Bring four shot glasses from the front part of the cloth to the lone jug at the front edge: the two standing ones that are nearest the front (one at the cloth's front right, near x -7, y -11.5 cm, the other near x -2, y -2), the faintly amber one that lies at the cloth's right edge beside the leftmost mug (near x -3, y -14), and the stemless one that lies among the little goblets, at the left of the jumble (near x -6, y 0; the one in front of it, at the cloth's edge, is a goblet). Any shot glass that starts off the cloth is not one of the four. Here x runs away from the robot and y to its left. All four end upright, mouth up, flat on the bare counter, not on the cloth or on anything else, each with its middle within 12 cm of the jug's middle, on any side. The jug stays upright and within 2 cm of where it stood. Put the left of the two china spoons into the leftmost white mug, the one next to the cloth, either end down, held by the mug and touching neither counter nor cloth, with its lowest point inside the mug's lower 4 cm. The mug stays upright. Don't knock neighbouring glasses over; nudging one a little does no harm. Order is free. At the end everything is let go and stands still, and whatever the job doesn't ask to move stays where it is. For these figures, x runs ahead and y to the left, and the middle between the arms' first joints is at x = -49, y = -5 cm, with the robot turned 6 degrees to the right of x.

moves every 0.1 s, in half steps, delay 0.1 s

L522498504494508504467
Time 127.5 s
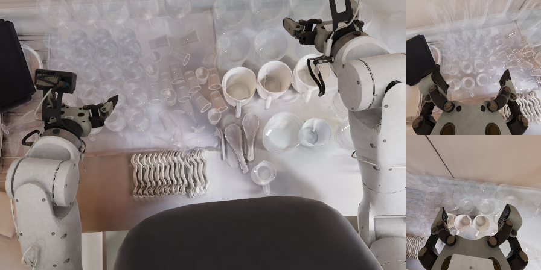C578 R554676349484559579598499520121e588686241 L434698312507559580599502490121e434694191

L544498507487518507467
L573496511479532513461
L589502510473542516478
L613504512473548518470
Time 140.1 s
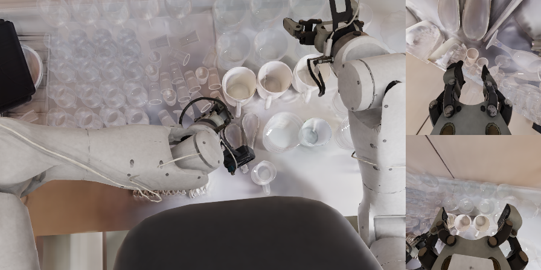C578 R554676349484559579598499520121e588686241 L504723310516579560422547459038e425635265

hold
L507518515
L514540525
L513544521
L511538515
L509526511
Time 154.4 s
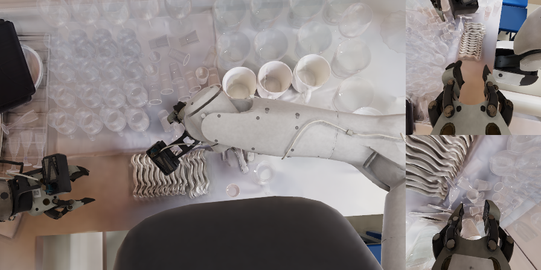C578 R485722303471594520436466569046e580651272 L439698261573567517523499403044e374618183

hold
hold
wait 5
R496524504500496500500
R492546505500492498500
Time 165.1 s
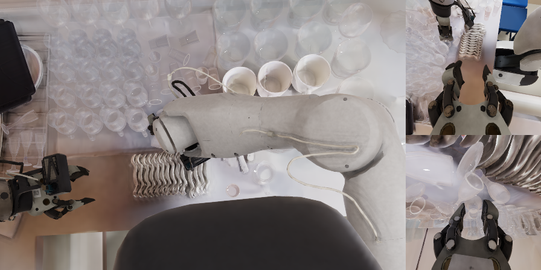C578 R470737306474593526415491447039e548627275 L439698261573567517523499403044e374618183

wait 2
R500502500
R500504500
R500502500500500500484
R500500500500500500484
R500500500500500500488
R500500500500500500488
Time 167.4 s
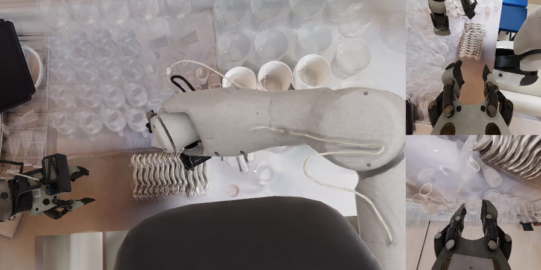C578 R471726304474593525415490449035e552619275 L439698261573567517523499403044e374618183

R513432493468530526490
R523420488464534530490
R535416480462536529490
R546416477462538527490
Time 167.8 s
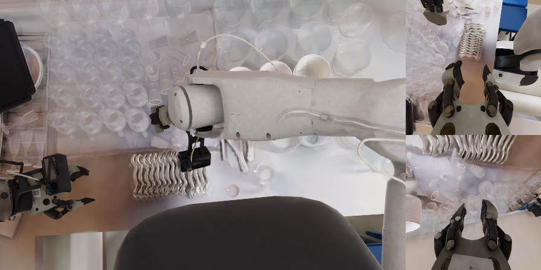C578 R474712301462592510410466473035e567616276 L439698261573567517523499403044e374618183

R556422470462538527490
R563424466462538527490
R575434463462540527490e628494453
R581438462464542528490e627498439
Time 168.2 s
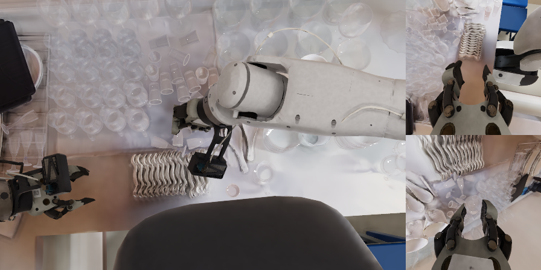C578 R484697294446584496416446510035e591616271 L439698261573567517523499403044e374618183

R591452460464542524490
R593460460462542523490
R597474461462542523490
R599484461462542523490
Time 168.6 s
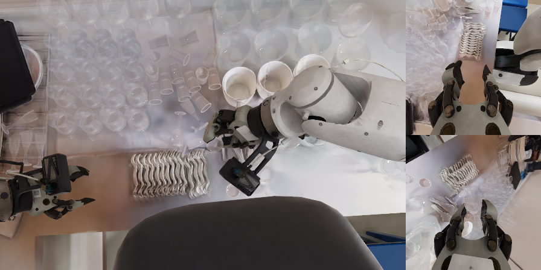C578 R502687286430571493434441547035e615619255 L439698261573567517523499403044e374618183

R601500463460544521490
R601510465460546521490
R599526467461546519490
R597540467459546519490
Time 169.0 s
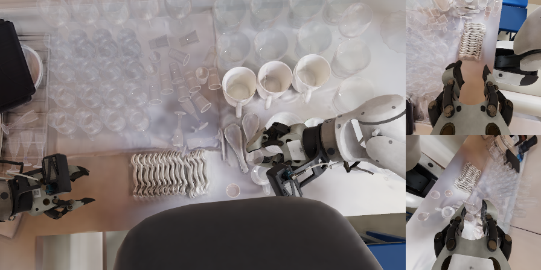C578 R521687279419559498462450578035e632627231 L439698261573567517523499403044e374618183

R590556472459546519490
R586568476457546517490
R579586482457546515490
R573596483457546515490
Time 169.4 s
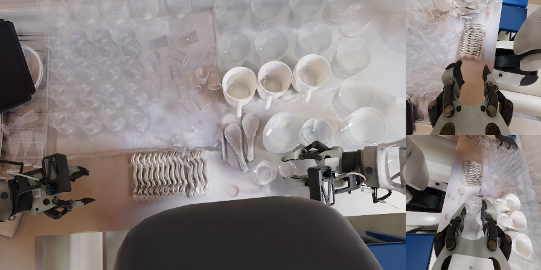C578 R539698274413548508494473596035e636633210 L439698261573567517523499403044e374618183

R557598486465536510490
R543596487472528506490
R527596490484514503490
R519602487492502499490
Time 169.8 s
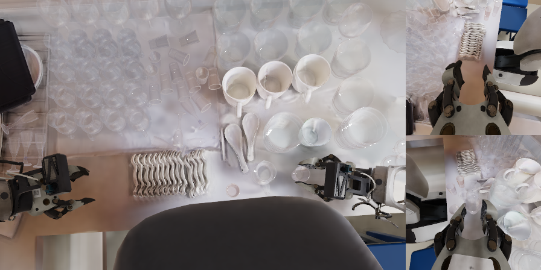C578 R550716273412544520519494598035e636634209 L439698261573567517523499403044e374618183

R509582489
R505564488
R501540492e492514531
R501532492e495514516
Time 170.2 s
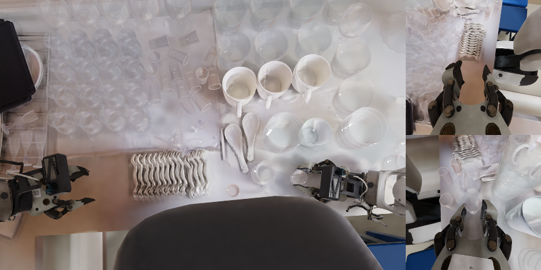C578 R552730272412544519519496598035e634635222 L439698261573567517523499403044e374618183

R500518496
R500510496
R500502500500500500514
R500502500502500500510
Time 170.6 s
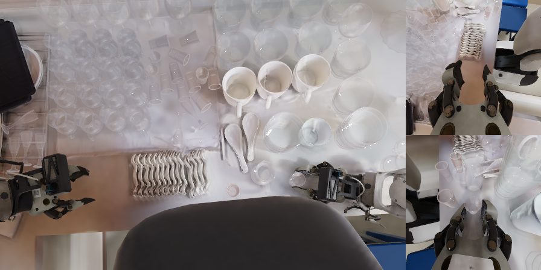C578 R552733271413545518519497598036e634636224 L439698261573567517523499403044e374618183

R500502500502500498508
hold
hold
hold
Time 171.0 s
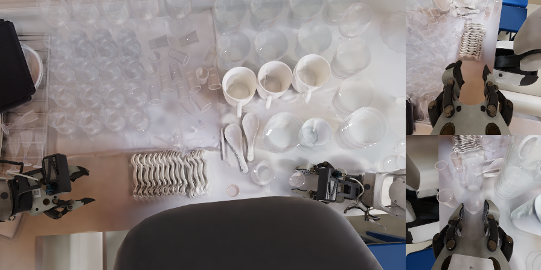C578 R552733271413545519519496598044e634636223 L439698261573567517523499403044e374618183

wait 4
R520468495
R539434493
R522432500508492497500
R494444502517478491500
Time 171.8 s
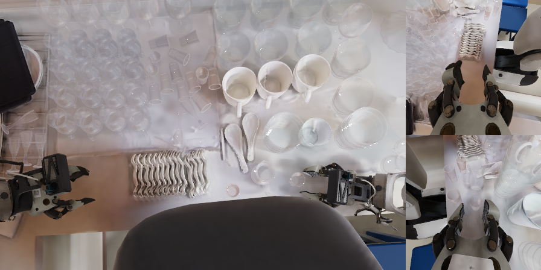C578 R556726269413546516516496599044e636634215 L439698261573567517523499403044e374618183

R464452497523462488500
R448454498527454484500
R434460497527450482495
R428466499525448482495
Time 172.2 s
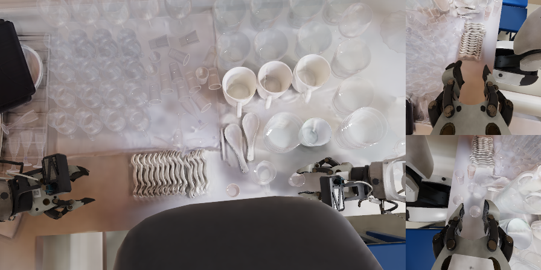C578 R548717268416554501488480597044e636633214 L439698261573567517523499403044e374618183

R428474501523446482493
R430478503525446482500
R435484505525446480494
R439488508523444480500
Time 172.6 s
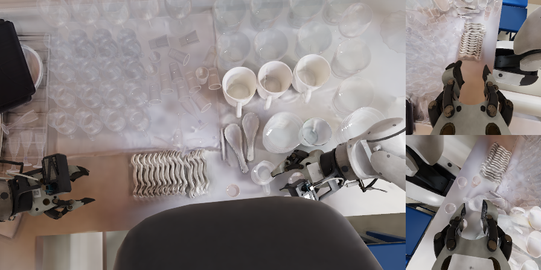C578 R535712268428567483451468581037e632631231 L439698261573567517523499403044e374618183

R445492512523444480494
R451496515521446479500
R459500517522446477495
R463504519522446477500
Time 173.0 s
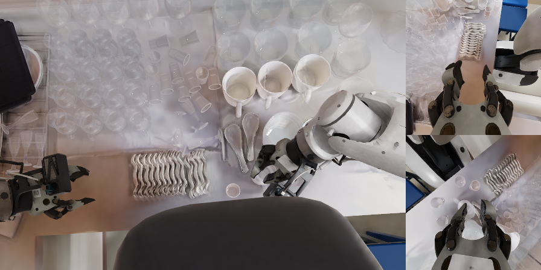C578 R525712270448580471421467551030e620626251 L439698261573567517523499403044e374618183

R471506520522446477495
R477508520522446477500e393430571
R484514521522446477500e385422560
R494518526524446474500
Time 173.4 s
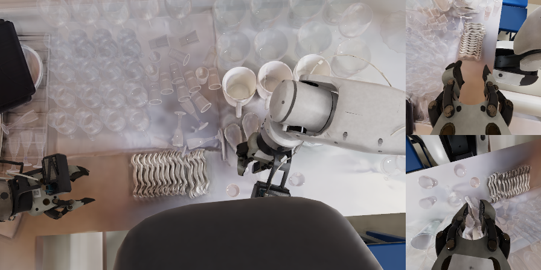C578 R519713273472591469404475513025e602617265 L439698261573567517523499403044e374618183

R498522522522446473500
R499524518520446475500
R503526514518454477500e395456515
R503526510516460479500e401462507
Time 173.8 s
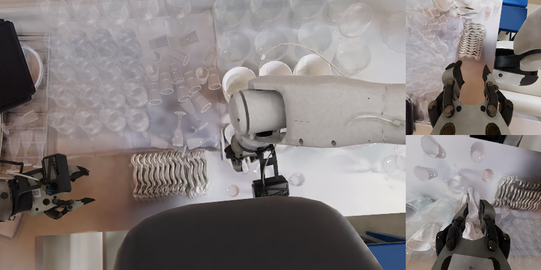C578 R519718277498598478404492474025e583609272 L439698261573567517523499403044e374618183

R509546513511476487500
R507566509502490494500
R510550501
R504520496
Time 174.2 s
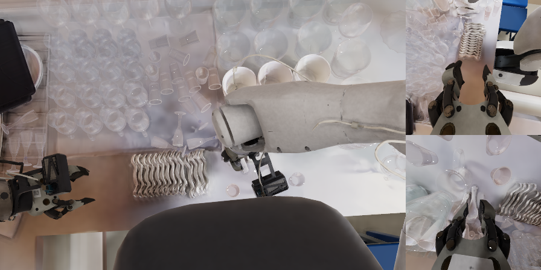C578 R520727279508598485408501460025e571608274 L439698261573567517523499403044e374618183

hold
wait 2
R500524496500500500495
R500548494500500500495
R505552490
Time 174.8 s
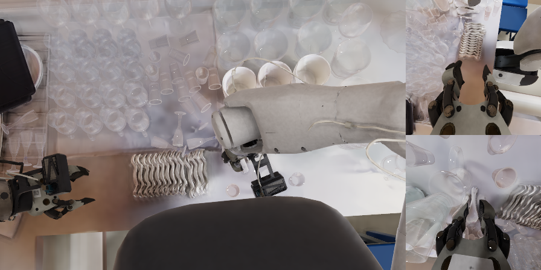C578 R520731279508599485408501460022e570611275 L439698261573567517523499403044e374618183

R505542492
R502530496e484512503
R502522496e484506501
R504510498
